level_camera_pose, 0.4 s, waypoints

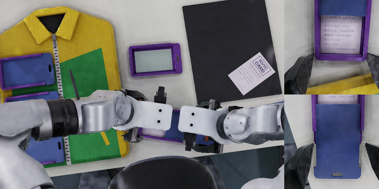R 109 968 79, -45 89 6, 15 1 99, 68. L 3 968 94, 34 94 -4, -12 0 -99, 66. Camera 987, 0 99 15, 100 0 0
R527742270455589506515501599068 L501742274534594496488500401066

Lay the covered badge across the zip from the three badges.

R527742270455589506515501599074 L500742273533594496487500401052
